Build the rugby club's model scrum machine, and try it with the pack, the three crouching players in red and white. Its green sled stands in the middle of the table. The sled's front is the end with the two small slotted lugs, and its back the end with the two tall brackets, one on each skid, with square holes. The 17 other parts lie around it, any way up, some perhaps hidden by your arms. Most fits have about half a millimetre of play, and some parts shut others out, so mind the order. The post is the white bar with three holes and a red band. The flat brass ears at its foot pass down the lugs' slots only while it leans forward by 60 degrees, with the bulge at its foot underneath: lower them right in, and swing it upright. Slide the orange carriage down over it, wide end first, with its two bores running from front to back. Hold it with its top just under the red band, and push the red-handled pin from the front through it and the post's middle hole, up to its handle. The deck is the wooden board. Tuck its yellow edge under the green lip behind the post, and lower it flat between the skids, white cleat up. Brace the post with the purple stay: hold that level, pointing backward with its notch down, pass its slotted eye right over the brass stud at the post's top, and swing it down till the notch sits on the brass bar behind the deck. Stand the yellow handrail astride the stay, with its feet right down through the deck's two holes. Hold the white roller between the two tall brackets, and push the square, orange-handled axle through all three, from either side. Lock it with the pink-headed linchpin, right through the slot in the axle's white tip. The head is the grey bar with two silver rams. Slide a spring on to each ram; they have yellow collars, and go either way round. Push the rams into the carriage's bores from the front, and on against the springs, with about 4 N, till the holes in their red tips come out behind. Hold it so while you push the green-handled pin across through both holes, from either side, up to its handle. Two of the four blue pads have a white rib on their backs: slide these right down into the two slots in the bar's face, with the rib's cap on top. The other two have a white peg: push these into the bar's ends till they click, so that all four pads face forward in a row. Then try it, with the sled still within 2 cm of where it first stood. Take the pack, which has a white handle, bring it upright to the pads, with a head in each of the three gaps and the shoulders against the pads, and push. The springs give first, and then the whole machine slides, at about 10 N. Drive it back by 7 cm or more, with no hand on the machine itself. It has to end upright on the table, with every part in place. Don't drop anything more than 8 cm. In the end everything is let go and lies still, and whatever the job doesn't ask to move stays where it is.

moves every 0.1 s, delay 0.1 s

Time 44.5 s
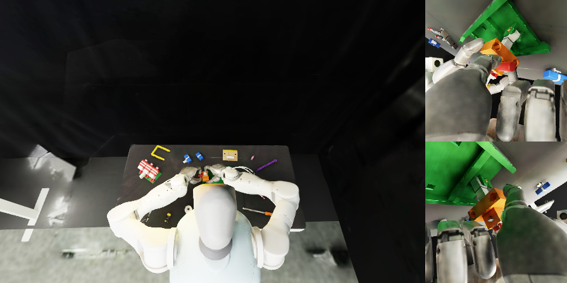C558 R499826387450586495513502401071e595755332 L487821387549587510483498599021e399762307

R506482502 L493482500
R506483501 L494484500
R503490500 L497490500
R501498500 L499498500
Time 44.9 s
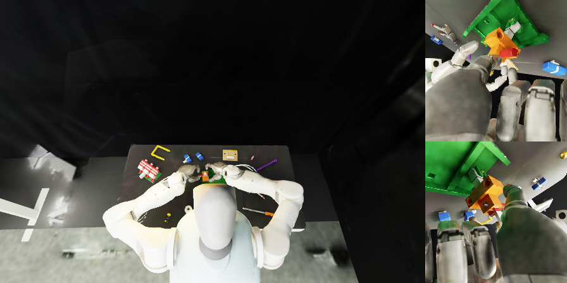C558 R501819388450586495513502401071e599752331 L484814387549587510483498598021e397759306

hold
hold
R509493510500501495460
R517485520500502491460
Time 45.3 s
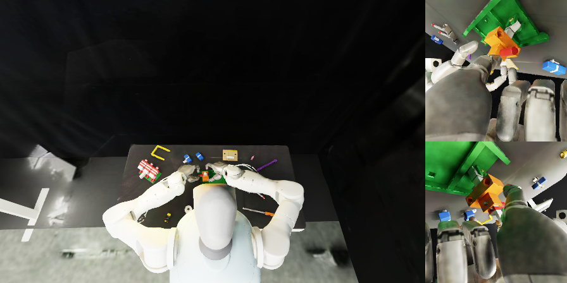C558 R502818388451587495513501401059e599751332 L484814387549587510483498598021e397758305

R527485534501504486478
R535490543501505481494
R535501544501505480500
R535512544502505480500
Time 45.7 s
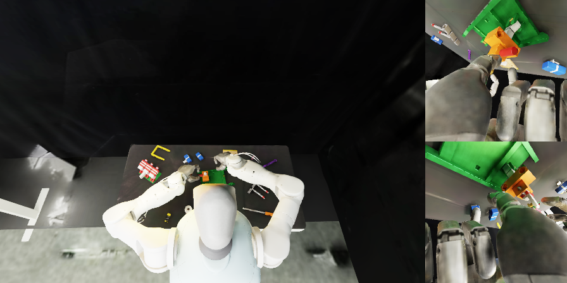C558 R515814403473596498506499400024e595744335 L484814387549587510483498598021e397758305

R533522540501504481500
R532529541501505482500
R525531534501504484500
R521531528500503486500
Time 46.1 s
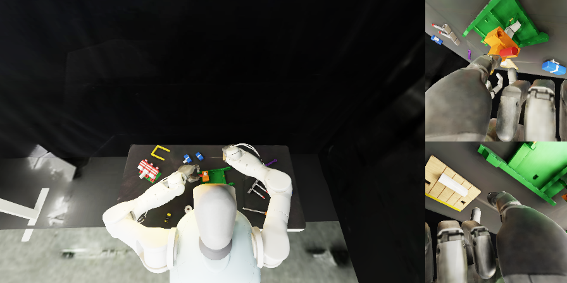C558 R531824422501600500498500400024e582745341 L484814387549587510483498598021e397758305

R514522520500502490500
R508514513500501493500
R504503509500500496500
R501495505500500497500
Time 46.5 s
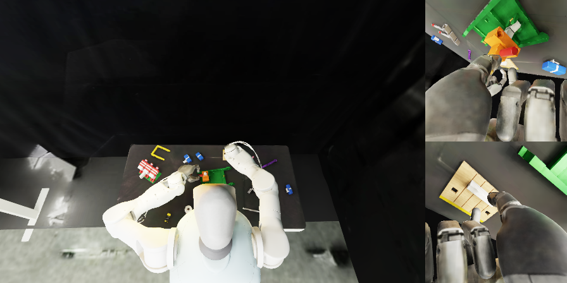C558 R537832430515599500495501400024e569750343 L484814387549587510483498598021e397758305

R501495503
hold
hold
hold
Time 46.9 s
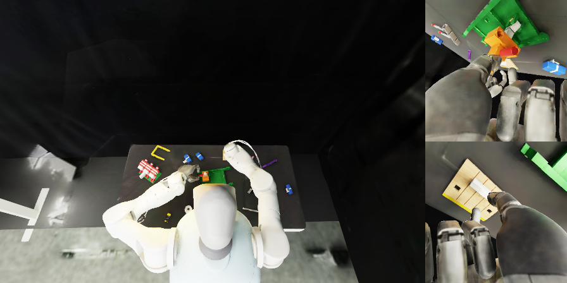C558 R537831431517598500495501400024e567750343 L484814387549587510483498598021e397758305

R500511500501499501500
R501522500
R500520499
R499513500
R499509500
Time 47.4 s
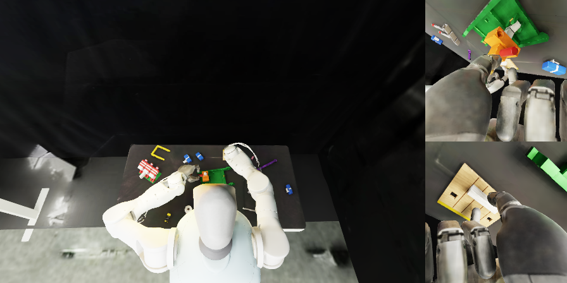C558 R538838431517599501495502400024e563754342 L484814387549587510483498598021e397758305

R499508499
R499504500
hold
hold
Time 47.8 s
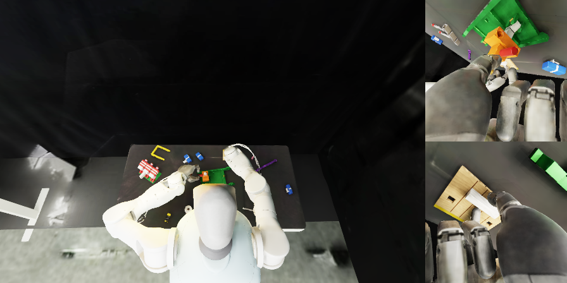C558 R538840431517599501495502400024e561756341 L484814387549587510483498598021e397758305

hold
hold
R500500500500500501478
R500500500500500501478
hold
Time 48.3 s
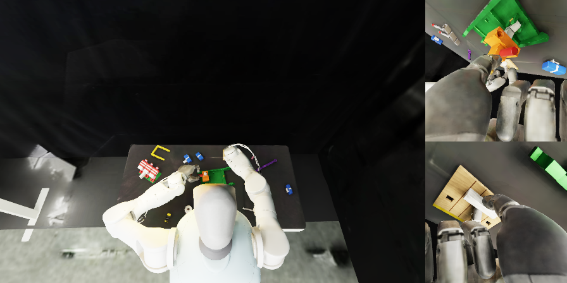C558 R537840431516599501496502400008e561755341 L484814387549587510483498598021e397758305

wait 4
R500491500
R500482500
R505468500501497499496
R508460497500494499496
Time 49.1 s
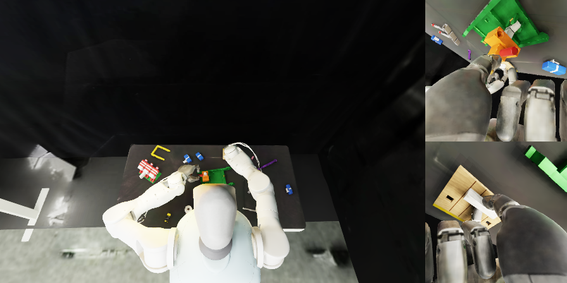C558 R537835430516599501497501400008e567751342 L484814387549587510483498598021e397758305

R519458494500485500496
R524460489501475500496
R529483487501472500496
R528505486500471500496
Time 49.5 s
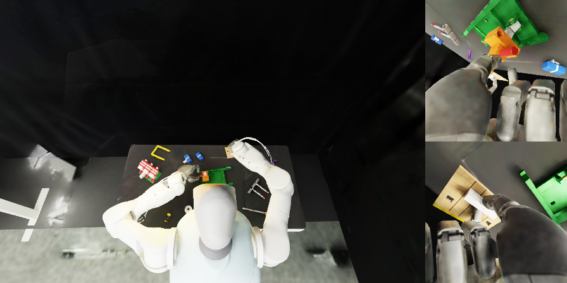C558 R545820426515599506526502403008e585738341 L484814387549587510483498598021e397758305

R527525485500472499496
R525536486500474500496
R518536488499480500496
R514528492500485500496
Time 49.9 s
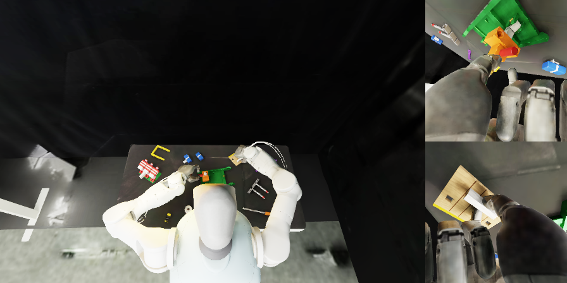C558 R556831421512599511562501421008e592740338 L484814387549587510483498598021e397758305

R506512495500490500496
R503499497500495500496
R501495500
R501498500
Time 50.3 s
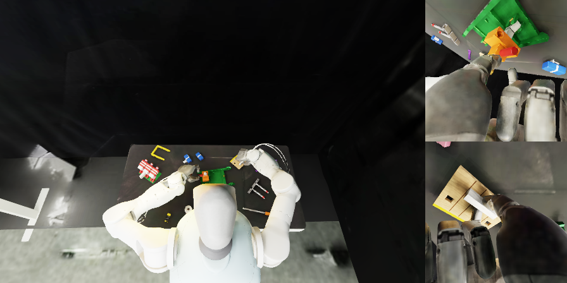C558 R559835419511599512571501430008e591743338 L484814387549587510483498598021e397758305

hold
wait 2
R499505500502500501496
R499512499503500503496
R500512499
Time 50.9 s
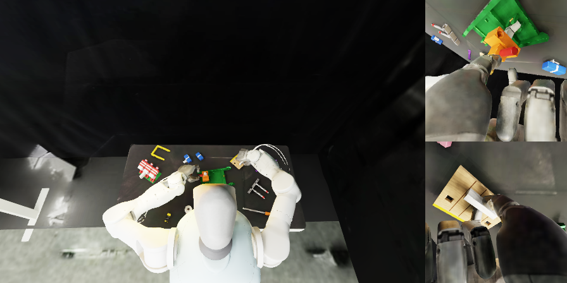C558 R559837419509599514571504430008e592743338 L484814387549587510483498598021e397758305

R500507500
R498505500
R499506500
R499503500
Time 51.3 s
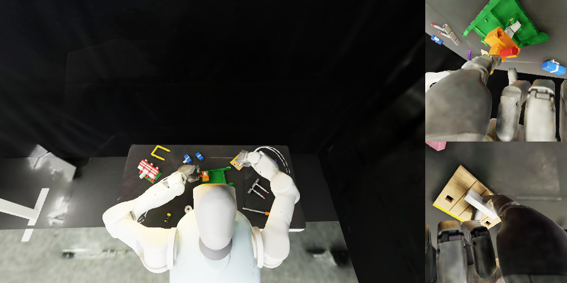C558 R559840419508598515571505430008e591746337 L484814387549587510483498598021e397758305

hold
hold
hold
R499500500500500500515
R499500500500500500515
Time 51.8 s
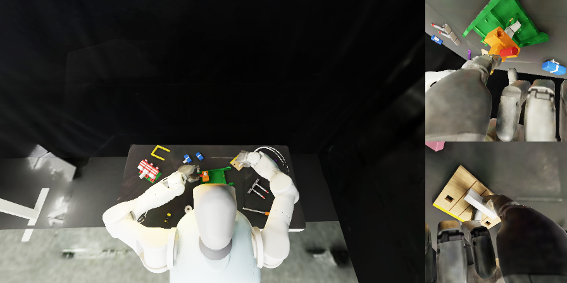C558 R559841419508599515571505430008e590747338 L484814387549587510483498598021e397758305

R500500500500500500510
hold
hold
hold
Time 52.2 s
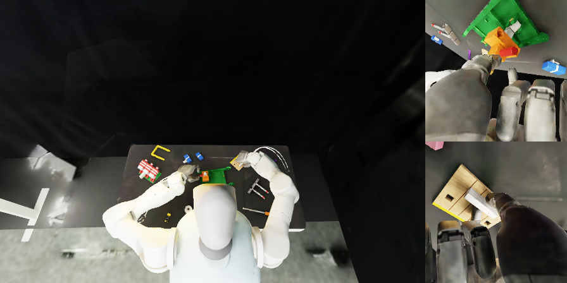C558 R559841419508599515571505430017e591746337 L484814387549587510483498598021e397758305

hold
R500492499
R499483498
R501481500
R501483499
R501491499
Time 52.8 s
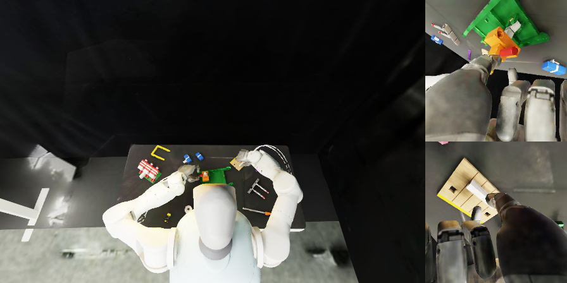C558 R558834418508599515571505430017e593742337 L484814387549587510483498598021e397758305

R501498501
hold
hold
hold
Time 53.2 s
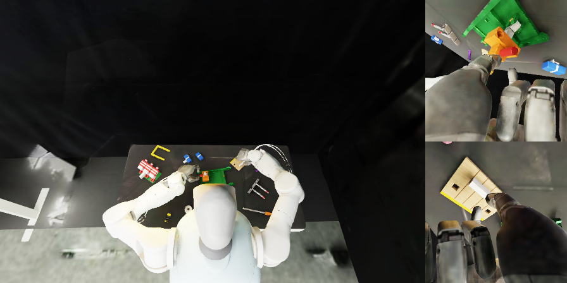C558 R559833418508598515571505430017e595740336 L484814387549587510483498598021e397758305

hold
R501490499500507505540
R501479499499515511540
R504474502499526517529
R503475501499533521514
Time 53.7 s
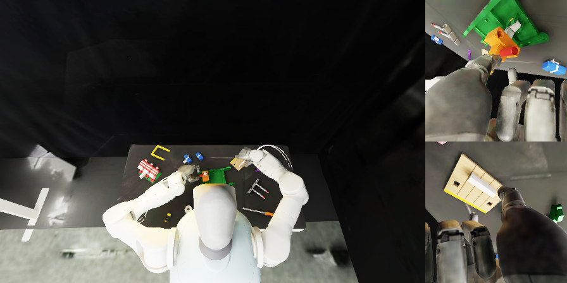C558 R558827418499599514557512419058e600739333 L484814387549587510483498598021e397758305

R505483500499535522506
R505492499499535523500
R504502498499536524500
R504509498499537524500
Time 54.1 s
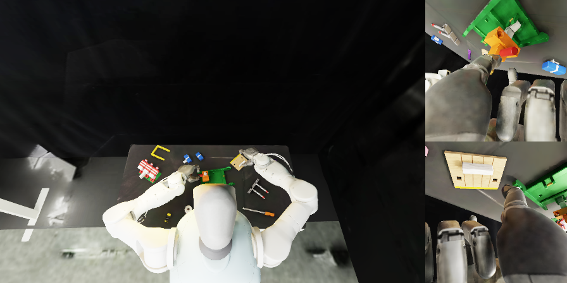C558 R558821417473594521502522402067e610742325 L484814387549587510483498598021e397758305

R504518497499535523500
R505523497499534522500
R504524496498529519500
R503521496499523516500
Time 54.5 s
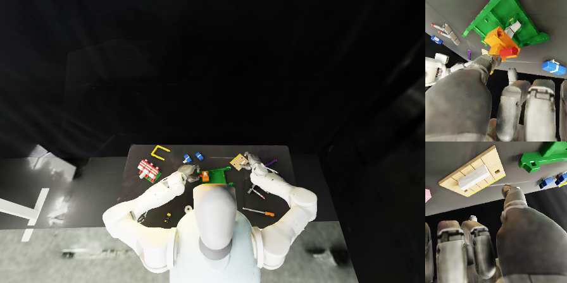C558 R559829416458582539446512416067e611751321 L484814387549587510483498598021e397758305

R504510497500515510500
R504501496499509506500e501497501
R503498498500505503500e501494502
R501498500
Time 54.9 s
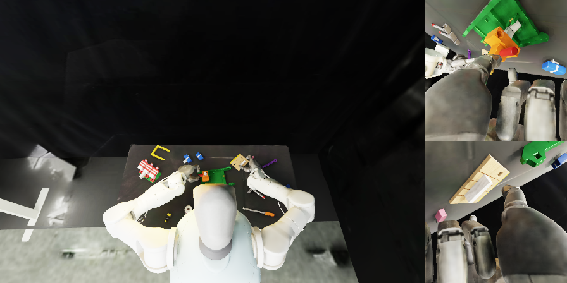C558 R560832415455576547429502429067e610755320 L484814387549587510483498598021e397758305

hold
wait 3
R500509503500501500500
R498519506500503500500
R495518504
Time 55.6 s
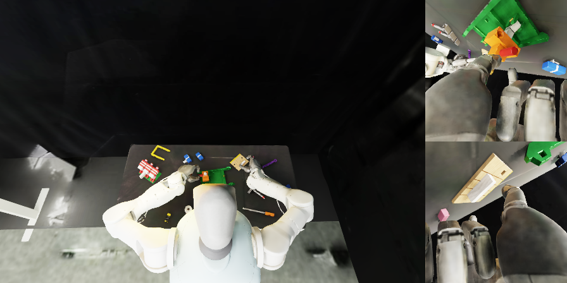C558 R561833416456576548428503430067e610755321 L484814387549587510483498598021e397758305

R495513502
R497511502
R497509501
R498505501e496498505
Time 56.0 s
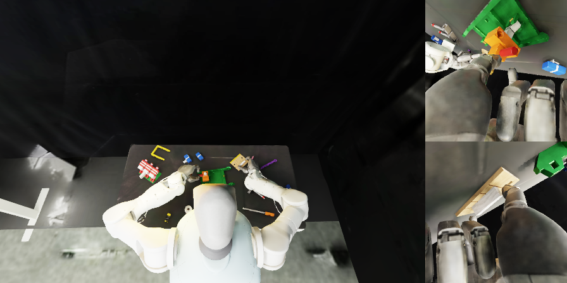C558 R559840417457576549427502432067e605759323 L484814387549587510483498598021e397758305

Re498496504
hold
hold
hold
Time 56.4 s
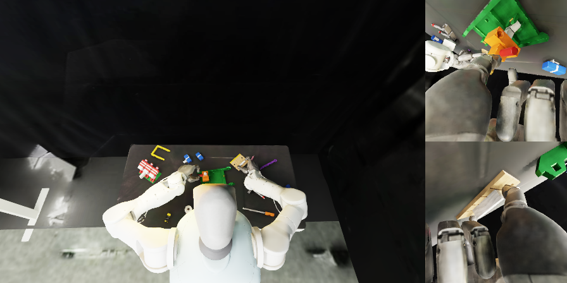C558 R559841417457576548427502432067e604759324 L484814387549587510483498598021e397758305

R499500500500499500460
R499500500500499500460
R500500499499500500460
R500500499499500500460
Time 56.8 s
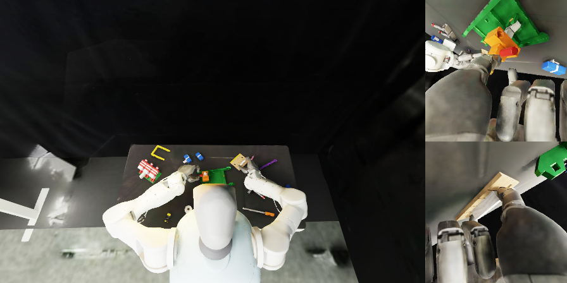C558 R559841417456576548427502431053e604759324 L484814387549587510483498598021e397758305

R500500500500500500460
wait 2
R500486499
R499473499
R489462494501492496490
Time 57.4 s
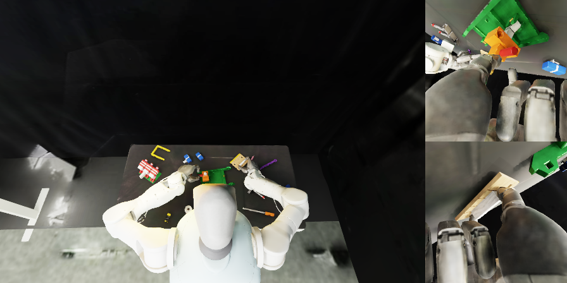C558 R558837417456576548427501431053e606756324 L484814387549587510483498598021e397758305

R477458485500483492490
R469462480500478489490
R463470477501474488490e504467506
R459477474500472487490e498469509
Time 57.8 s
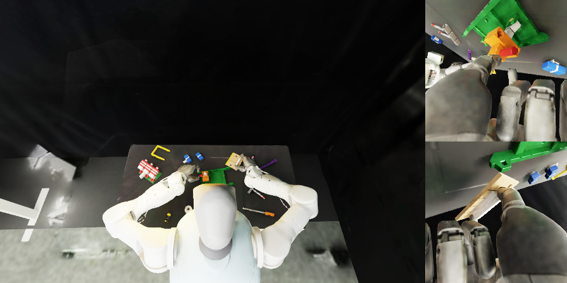C558 R547822409455582535450509414053e611745323 L484814387549587510483498598021e397758305

R457481475501472486490
R456490473501471486490
R456495473500471486490
R463505477500476489490
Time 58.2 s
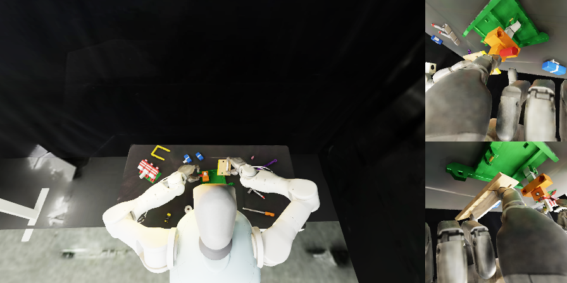C558 R530816398462591517493515401053e608736328 L484814387549587510483498598021e397758305

R469513481500479491490
R482518489500488494490
R491518496500495498490
R497511498
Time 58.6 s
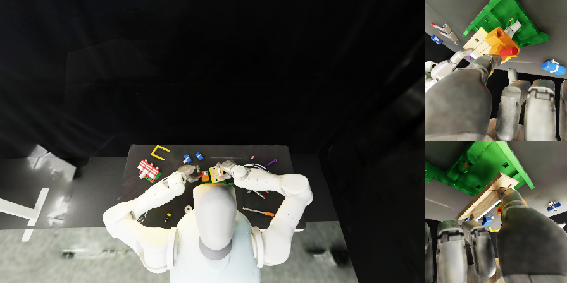C558 R519822392470595508519514403053e601734333 L484814387549587510483498598021e397758305

R499502499
hold
hold
R499503499500501501490
R499508497500502501490
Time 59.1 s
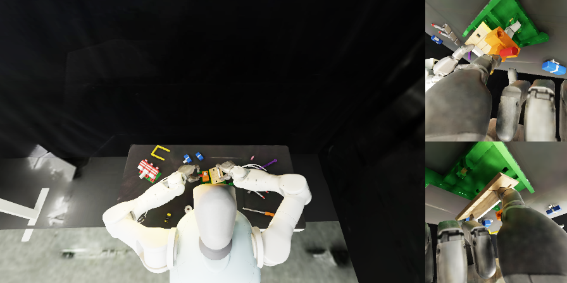C558 R519824391470595507520514403053e600736334 L484814387549587510483498598021e397758305

R500512497
R500513498499501500490
R500509499497502500490
R501505500495502500490
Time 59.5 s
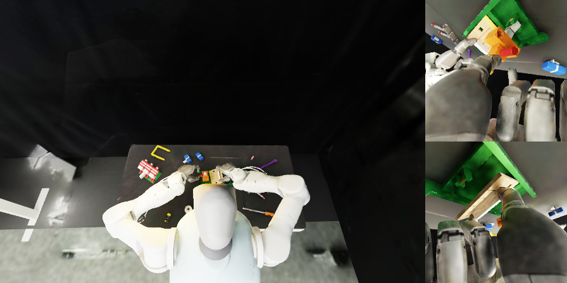C558 R519828390469595507518513402053e599738334 L484814387549587510483498598021e397758305

R501504500495502499490
R500504500495502499490
R500504500495502499490
R500505500495502499490
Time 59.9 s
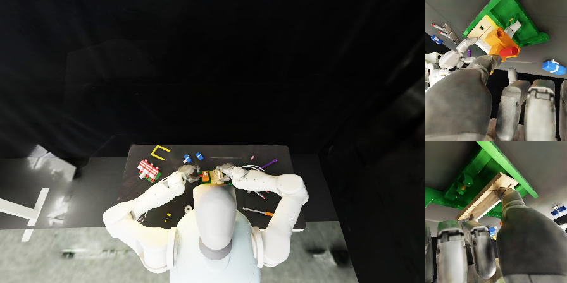C558 R519830390470595501514505401053e598739335 L484814387549587510483498598021e397758305

R500503500497501500490
hold
hold
hold
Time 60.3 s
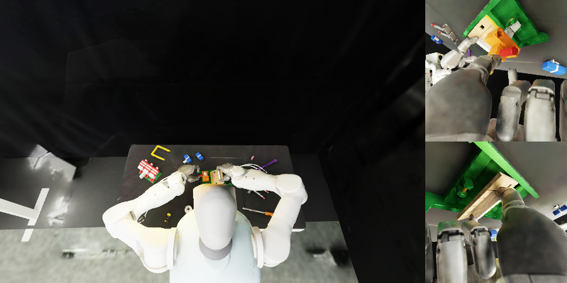C558 R520831391471596498513502401053e598740335 L484814387549587510483498598021e397758305

R498502500500500504490
R497505500499500508490
R500506500499500509490
R501505500499500509490
R500505500498500508490
